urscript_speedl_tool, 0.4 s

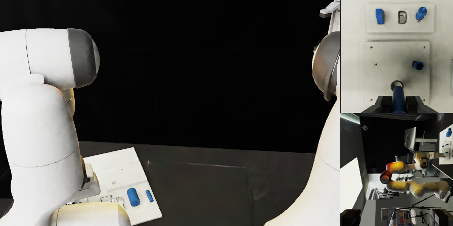R 370 265 775, -92 10 -37, 10 99 4, 78. L -315 810 708, 0 100 1, 94 0 34, 15. Camera 880, 0 54 84, 100 0 0

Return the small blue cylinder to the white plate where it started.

speedl(in_tool([0.000, 0.000, 0.000, 0.00, 0.00, 0.00]), a=5) # right
rq_move(0) # right
speedl(in_tool([0.066, 0.093, -0.119, 0.00, -0.01, 0.00]), a=5) # left
rq_move(232) # left
